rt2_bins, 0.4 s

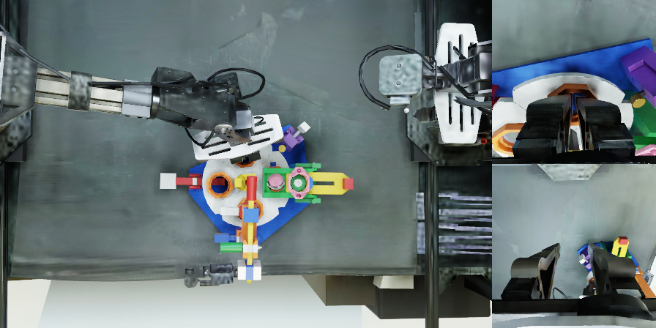R -6 -293 241, 0 9 -100, -100 1 0, 37. L -84 -44 68, -22 -20 -95, 26 -96 14, 0. Camera -122 0 852, 3 -6 -100, 0 -100 6

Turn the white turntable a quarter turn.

0 128 128 128 128 128 128 106 128 128 128 128 128 128 255
